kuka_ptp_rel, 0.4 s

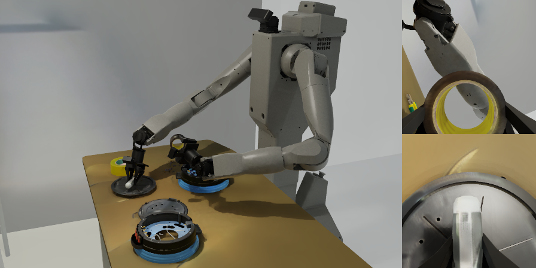R joints -50 -12 58 48 -22 -41 29, 778 26 40, 35 42 -84, 78 -63 1, 26. L joints 21 44 -42 -88 106 37 42, 571 88 224, 24 -94 22, -33 14 93, 66. Camera 1059 1696 882, -33 -88 -34, -94 35 0

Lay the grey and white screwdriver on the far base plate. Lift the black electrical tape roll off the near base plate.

R: PTP_REL {A1 0.43, A2 0.69, A3 0.15, A4 -0.85, A5 0.32, A6 0.83, A7 -0.11}
R: GRIP(0.0)
L: PTP_REL {A1 1.67, A2 -2.59, A3 -2.79, A4 2.30, A5 2.73, A6 3.49, A7 3.48}
L: GRIP(24.4)
